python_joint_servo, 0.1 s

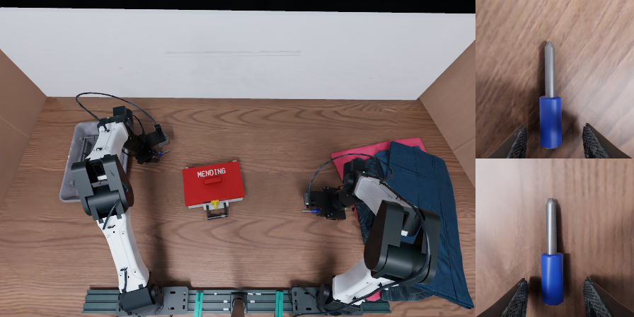R joints -14 105 56 -46 -16 -104, 275 -275 15, -1 29 -96, 100 -2 -2, 36. L joints 13 142 114 -60 17 73, 478 323 15, 11 -27 -96, -86 -51 4, 37. Camera 41 18 876, 45 -1 -89, 0 -100 1
right.servo_j([-0.247, 1.835, 0.971, -0.796, -0.278, -1.814])
right.gripper.move(0.036)
left.servo_j([0.223, 2.478, 1.984, -1.039, 0.293, 1.276])
left.gripper.move(0.037)

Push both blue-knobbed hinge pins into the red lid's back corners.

right.servo_j([-0.247, 1.836, 0.966, -0.796, -0.279, -1.817])
right.gripper.move(0.037)
left.servo_j([0.215, 2.486, 1.990, -1.027, 0.292, 1.262])
